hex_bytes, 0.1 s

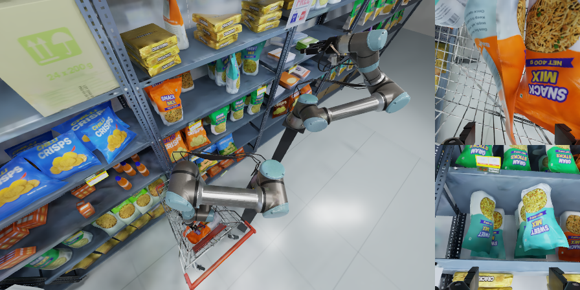R 470 451 970, -59 42 68, -75 1 -66, 79. L -214 1375 286, -13 99 -2, 77 8 -63, 88. Camera 844, 0 81 59, 100 0 0

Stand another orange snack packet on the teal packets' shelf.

8008008008008008001598008028B680080080000F
